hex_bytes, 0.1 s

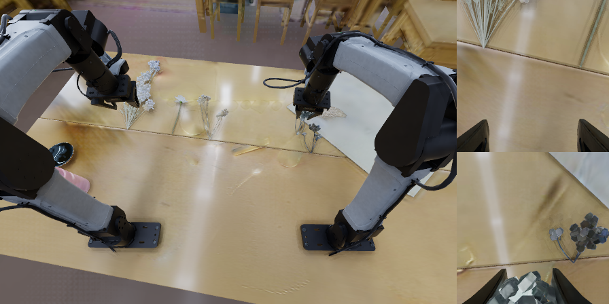R 248 498 397, 4 100 2, 98 -3 -21, 32. L -315 429 387, -2 99 16, 100 0 9, 65. Camera 617, -1 89 46, 100 1 0

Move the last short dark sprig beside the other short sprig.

7E57A48928057F77AAFFF800800800800800800545
